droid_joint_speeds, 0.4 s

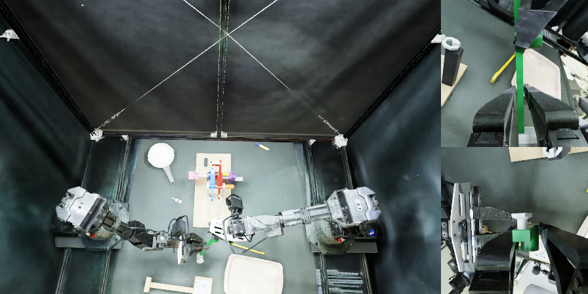R joints 8 5 13 -6 44 110, -59 4 158, 1 46 -89, -14 -88 -45, 20. L joints -22 10 55 -28 -53 -18, -86 37 110, 1 -97 -25, -86 -13 49, 8. Camera -218 11 1249, 43 -1 -90, 2 -100 2

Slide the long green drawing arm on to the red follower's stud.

[0.00, 0.00, 0.00, 0.00, 0.00, 0.00, 1.00, -0.06, -0.14, 0.13, -0.07, 0.01, 0.04, 0.62]
